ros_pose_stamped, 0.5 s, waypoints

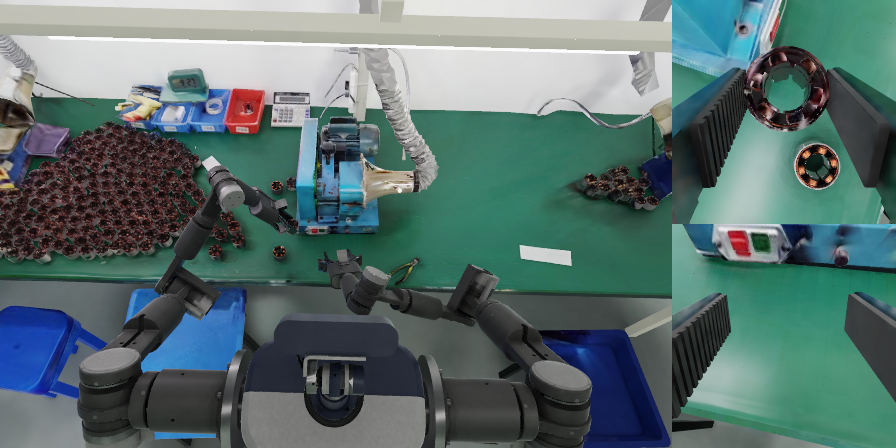R 471 2 97, 74 16 -65, 18 -98 -3, 62. L 554 148 127, 17 -43 -89, -94 -35 0, 42. Camera -108 4 1187, 53 0 -85, 3 -100 1
right_pose: {position: {x: 0.4709, y: 0.0019, z: 0.0966}, orientation: {x: -0.905, y: -0.077, z: -0.415, w: 0.054}}
right_gripper: {position: 0.0615}
left_pose: {position: {x: 0.5538, y: 0.1478, z: 0.1266}, orientation: {x: 0.798, y: -0.554, z: 0.196, w: 0.133}}
left_gripper: {position: 0.0418}

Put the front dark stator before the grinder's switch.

right_pose: {position: {x: 0.4570, y: 0.0568, z: 0.0963}, orientation: {x: -0.781, y: -0.112, z: -0.608, w: 0.090}}
right_gripper: {position: 0.0607}
left_pose: {position: {x: 0.5204, y: 0.0824, z: 0.1002}, orientation: {x: 0.793, y: -0.560, z: 0.195, w: 0.139}}
left_gripper: {position: 0.0000}
